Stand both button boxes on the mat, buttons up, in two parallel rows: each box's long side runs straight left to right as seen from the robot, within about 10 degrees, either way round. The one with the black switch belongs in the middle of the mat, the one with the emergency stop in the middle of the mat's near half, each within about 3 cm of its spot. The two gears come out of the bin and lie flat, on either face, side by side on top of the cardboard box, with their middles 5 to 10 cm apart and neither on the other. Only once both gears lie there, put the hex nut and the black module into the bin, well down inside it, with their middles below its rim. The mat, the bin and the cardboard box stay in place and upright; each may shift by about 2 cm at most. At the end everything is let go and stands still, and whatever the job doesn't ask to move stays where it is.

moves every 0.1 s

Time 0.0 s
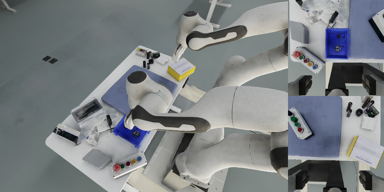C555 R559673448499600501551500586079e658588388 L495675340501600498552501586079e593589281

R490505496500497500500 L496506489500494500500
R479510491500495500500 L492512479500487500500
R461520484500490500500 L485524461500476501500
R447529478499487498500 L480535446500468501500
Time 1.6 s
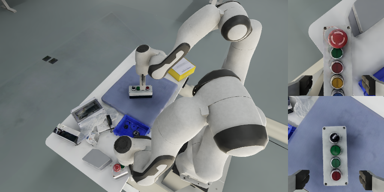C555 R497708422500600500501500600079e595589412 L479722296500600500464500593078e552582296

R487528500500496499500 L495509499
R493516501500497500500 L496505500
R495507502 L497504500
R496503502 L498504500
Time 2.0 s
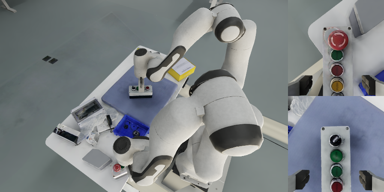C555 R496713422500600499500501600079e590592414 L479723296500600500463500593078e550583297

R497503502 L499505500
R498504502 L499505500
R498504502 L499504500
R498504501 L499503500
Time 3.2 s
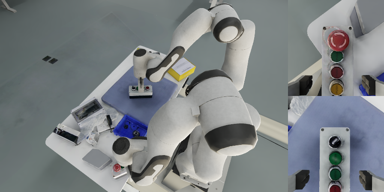C555 R495714422500600500497500600079e589593415 L478724296500600500462500592078e548583297

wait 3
R500504500 L501502501
R499509500 L501506501
R498513500 L501510501
R498516500 L502513501
R498516500 L503515501
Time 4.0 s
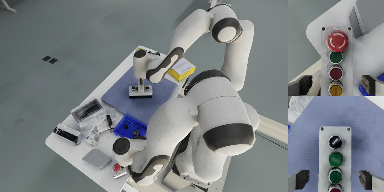C555 R495716422500600500497500600079e588593415 L478725296499600500462500593078e547583297

R498515501 L503515501
R498511501 L503512500
R498510501 L502512500
R498509502 L502511500
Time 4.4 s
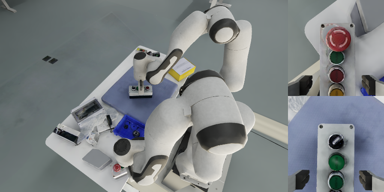C555 R495719422500600499496501600079e586595416 L478728296500600500462500592078e543584298

R498509502 L501511501
R498507502 L501509501
R498506502 L501508502
R498504502 L501506502
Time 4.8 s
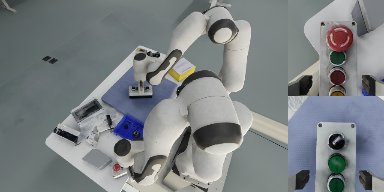C555 R495721422500600499496501600079e585596416 L478729296500600500462500592078e541585298

R498503502 L500505502
R498502502 L500504502
R498502502 L500504502
R499502502 L500504502
R499502502 L500503502
L500502501
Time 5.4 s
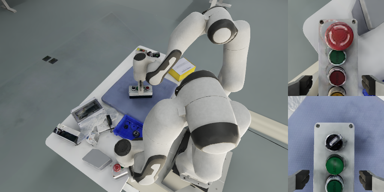C555 R494721423500600499497501600079e584596416 L479730296500600500462500593078e540585299

hold
hold
R500499498
R500499498
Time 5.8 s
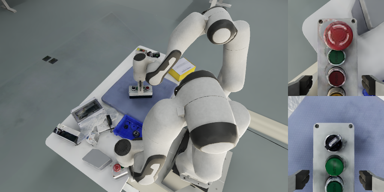C555 R494722423500600500498500600079e584596416 L479731297500600500462500593078e540585299

hold
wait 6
R500501500 L499501500
R499503500 L498503500
R499506500 L498506500
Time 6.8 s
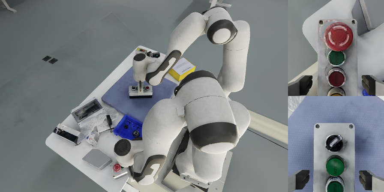C555 R494722422500600500498500600079e584596416 L478730297500600500462500592078e540585299

R499510500 L498510500
R499513500 L498513499
R499516500 L498515499
R499515500 L498514499
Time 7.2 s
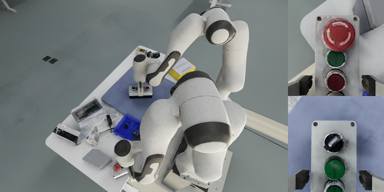C555 R494724423500600500497500600079e583597416 L478733297500600500461500592078e537586299

R498513500 L498512499
R498510500 L498508499
R498507500 L498506498
R498504500 L498503498
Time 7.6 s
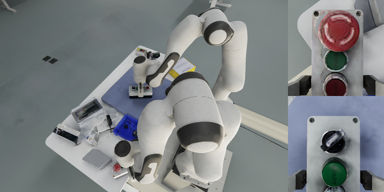C555 R494727423500600500497500600079e581598417 L478736297501600500461500592078e533588300

R498503500 L498502498
R498502500 L498501499
R498502500 L498501499
R498502499
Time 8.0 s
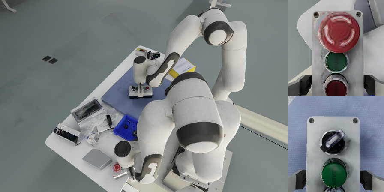C555 R494727423500600500497500600079e581598417 L478736297500600500462500592078e533588300

R499502500
R499502500500499500494 L500501500500500500494
R500500500500499500494 L500500500500500500494
R500500500500499500487 L500499500500500500487
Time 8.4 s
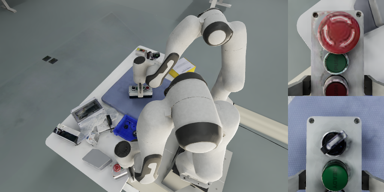C555 R494727423500600500497500600071e581599417 L478736297500600500462500592070e533588300

R500499500500500500487 L500499500500500500487
R500499500500500500494 L500499500500500500494
R500499500500500500494 L500499500500500500494
R500498500500500500494 L500497500500500500494
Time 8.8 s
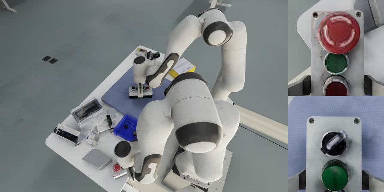C555 R494727423500600500497500600071e581599417 L478736297500600500462500592070e533588300

R501496500500500500504 L500496500500500500504
R502492500 L500491500
R503487500 L500487500
R503483500 L500482500
R503478500 L500478500
R504477500 L500476501
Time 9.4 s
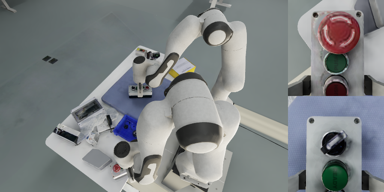C555 R493726423499600500497500600071e581599417 L478735296501600500463501593070e533588300

R505476499 L501475502
R507478499 L502477504
R507481498 L503480504
R507484498 L504483504
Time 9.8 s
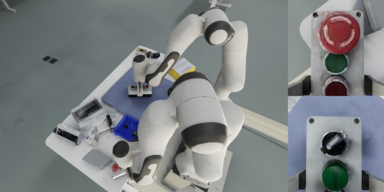C555 R493724423499600501497499600071e582598417 L477733296500600500463500593070e535587299

R508485498 L505484503
R508486498 L505485503
R508486498 L505485503
R507487498 L504485503
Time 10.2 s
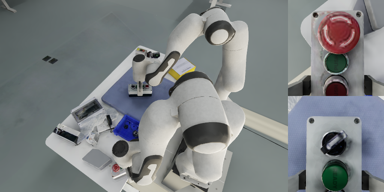C555 R493723423500600501497499600071e583597416 L477733296502600499462501593070e536587299

R506490497 L502486503
R506494497 L501489502
R505499498 L500492501
R504502499 L499497500
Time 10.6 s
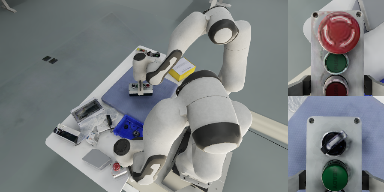C555 R494720422500600501498499600071e585595415 L478729297500600500462500592070e541585298

R502503501
R499503502 L498502499
R498501501 L498503499
R497501500 L498503499
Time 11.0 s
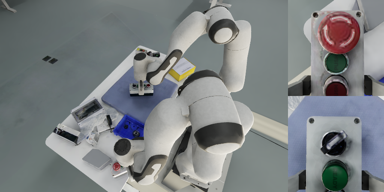C555 R495721423501600500498500600071e585595416 L478729297500600500462500592070e542585298

R497501499 L498503499
R497501499 L498503499
R497501500 L498503499
R497501500 L498503499
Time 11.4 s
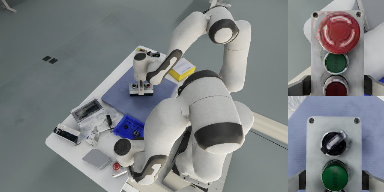C555 R495720422500600500497500600071e585595416 L478729297500600500462500592070e542585298

R498501500 L498503499
R498502500 L498503499
R498502500 L498503499
R498502504500487499500 L498503499
R498502508500475499500 L497502499
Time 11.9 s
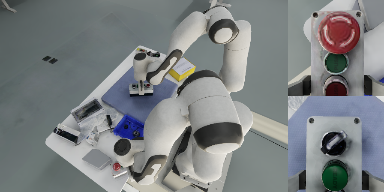C555 R495720423500600500491500600071e585595416 L479729297500600500462500592070e542585298

R497502512500466499500 L497500500
R497503514501462499500 L497498500
R496504515501461499500 L499497500
R495505515502460499500 L500495500
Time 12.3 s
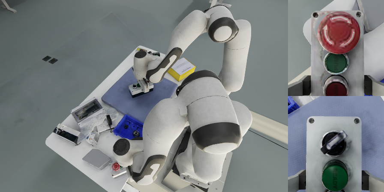C555 R495720426499600499455501589071e586595418 L478729297500600500462500593070e541585298

R494508515502459499500 L501493500
R493510515502458499500 L501491500
R493514513502463499500 L501489500
R493518512502467499500 L502486500
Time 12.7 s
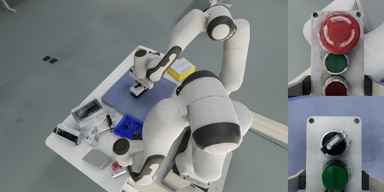C555 R495721430499600499424500565071e586596422 L477729297500600499463501593070e541585298

R493519509502478499500 L502482500
R492518506502487499500 L503477500
R492515504502493500500 L504470501
R492512502502496500500 L505464502
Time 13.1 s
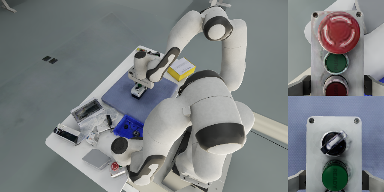C555 R495725431500600499416501554071e584598424 L477727297501600499463502593070e543584298

R493509503502497500500 L506459503
R494507503 L507456504
R494505503502498500514 L514458528501493501500
R494505503502498500508 L522461552501488502500
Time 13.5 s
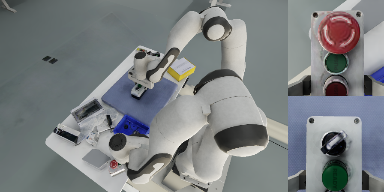C555 R494726431500600499415500553074e583599424 L476718299502600499459502591070e554582297

R494505503502498500507 L529470575501484502500
R496506502 L535480588501482502500
R500498501 L539487591502481501500
R504489500 L539491588502480500500
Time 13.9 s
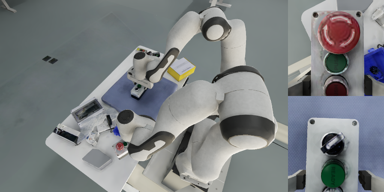C555 R493726431499600500414499551077e583599424 L483713325500600498444502583070e562581300

R506469502500503499500 L537493584502480500500
R508452503500504499500 L534493582502480500500
R518435517500511498500 L531492583502480500500
R529425528500519498500 L528493584502480500500
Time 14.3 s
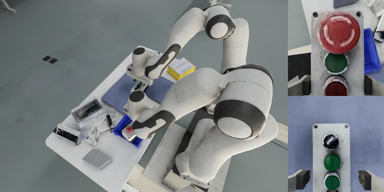C555 R493717434499600500417499555077e587596424 L493712350498600499429500570070e564582304

R544430542500528499500 L528496586501481499500
R555441550500534499500 L528500587501481497500
R566457555500539499500 L531503588501485496500
R572469556499542499500 L532504587501488496500
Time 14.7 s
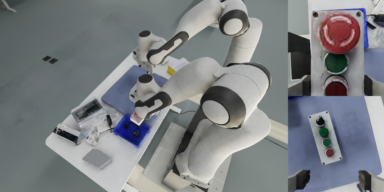C555 R503700452499600502437498578077e600588420 L502711375498600500418498557070e561583310

R572477554498542499500 L534505585500492497500
R570480550498542500500 L535506583500495497500
R562482542498538500500 L535510580500497497500
R554483534498534500500 L535514577499499497500
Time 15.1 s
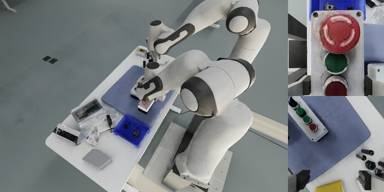C555 R518696470500600502467498594077e608586419 L511712396498600501415498553070e553585318

R544485521498527500500 L527523562499499497500
R535486512497522501500 L520529549499499497500
R525489500497515501500 L510530530
R518491493497510501500 L503528517
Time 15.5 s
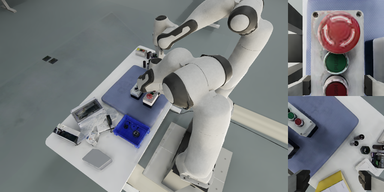C555 R527694480501600502488498599077e611585419 L519720413500600500415500552070e541591328

R514493488498507501500 L499521509
R513493486498505501500 L499514506
R513493486498505501500 L500507505
R512493486498504501500 L502503505
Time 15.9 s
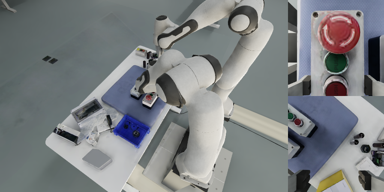C555 R528694479501600501491499600077e612584418 L518725414501600499414501552070e537594332

R511492488498504501500 L503503504
R508492491 L503503503
R504494495 L503502503500500500514
R501497498 L503502503500500500508
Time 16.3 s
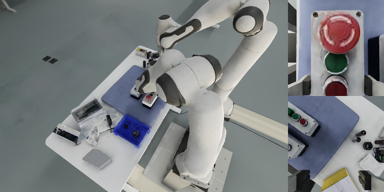C555 R531692476500600500494500600077e615583415 L518725414501600500415501552073e537594332

L503502503500500500508
R497503502 L504503502
R497503503 L504503501
R497503503 L503503500
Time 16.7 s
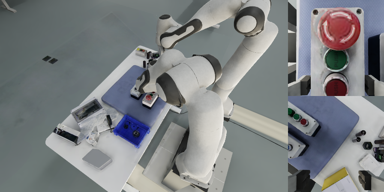C555 R531691476500600500494500600077e616583414 L518726415501600499415501552075e537594333

R497503502
R497503502
R496503502
R496503502
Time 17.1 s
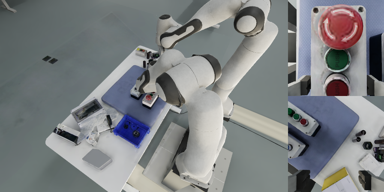C555 R531692476500600500494500600077e616583414 L519726415501600499414501552075e537595333

R496503502
R496501502
R496500502
R497499502
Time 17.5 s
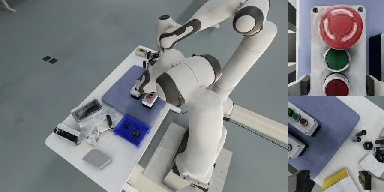C555 R531692476500600500494500600077e615583415 L518726415501600499414501552075e537595333

R498499502
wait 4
R500500499 L501490498
R500500498 L502481496
R499501495 L501462493
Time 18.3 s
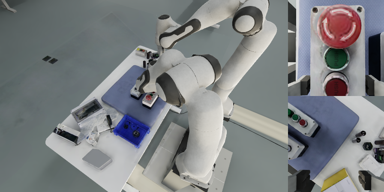C555 R530692477500600500494500600077e615583415 L518725415501600500414501552075e538594332

R498501492 L501445490500501500500
R497502488 L495431472499505500500
R497503485 L490424454499509501500
R495505478500500500500 L486432432499513502500
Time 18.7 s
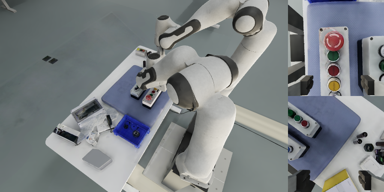C555 R529692474500600500493500600077e614583415 L515709413502600501417501556075e547588324

R494507471 L485443415498515502500
R492509460500500500500 L485458404498516502500
R490511452 L486468400499516502500
R485513437501499501500 L486476399500516501500
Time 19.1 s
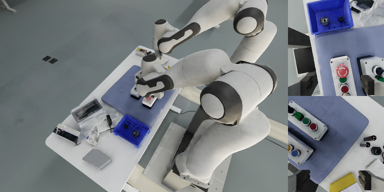C555 R525694464501600499491501600077e613583413 L507697390500600499427501569075e565582309

R482515425 L488481400500517500500
R480516417501499501500 L489484402501517500500
R480517414501499501500 L490485405501517499500
R480518415501499501500 L491486407502517499500
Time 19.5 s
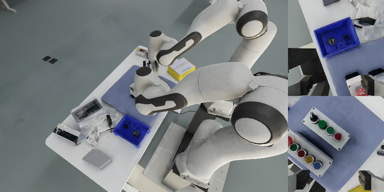C555 R517698439502600499489501599077e611584410 L500693363500600499440501580075e578583297

R479519418501499502500 L491486407502518500500
R478520419501499501494 L490486407501518500500
R478521421501498501494 L490486408501519501500
R476520422 L491487409501519500500
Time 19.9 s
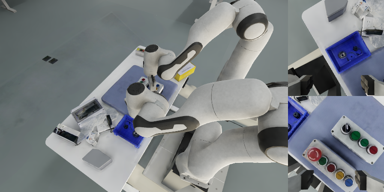C555 R510703413501600499487501599067e606585408 L492690336500600499455501589075e588585290

R472519422502498501506 L491488411501519500500
R470519422502498501500 L492488413501519500500
R468520421501497501500 L492489415501519500500
R467521421 L492489416501519499500
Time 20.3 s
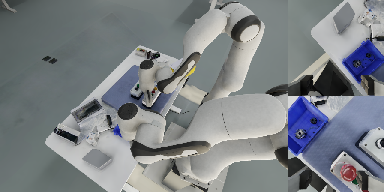C555 R504707392501600500485500599069e599588407 L486687313499600499469501595075e593587287

R466521421500497501500 L490488418501519499500
R466525421 L488486421501519499500
R467528422501498500500 L486486424501518499500
R469536427501498500500 L487489433501516498500
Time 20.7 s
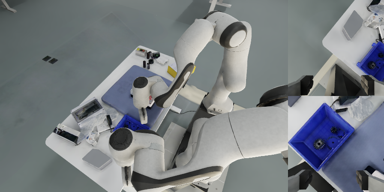C555 R496713367500600498483502598069e585594405 L481684288497600499487501599076e594588286

R470544434 L487493440501515497500
R475551453 L489497454500512496500
R479554468503499500500 L491500464500510495500
R484548485503499501500 L495502479500507495500
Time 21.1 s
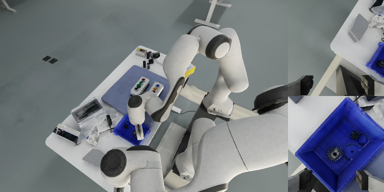C555 R490728348502600499481502598069e570607399 L477681271497600500498500600076e590587285

R487539494 L498502490500506496500
R489523499501499503500 L501502497500504496500
R491509501501500503500 L503502500500504497500
R493499500502500503500 L504501500501503497500
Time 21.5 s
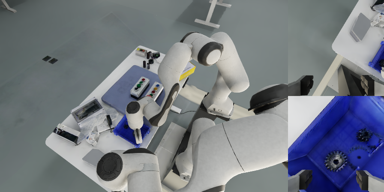C555 R489737347503600499481502598069e565614397 L476681269498600499500501600076e588586285

R494495500502499504500 L504501501501503497500
R495495500502499503500 L503500501501502498500
R497496500502499503500
R498497500
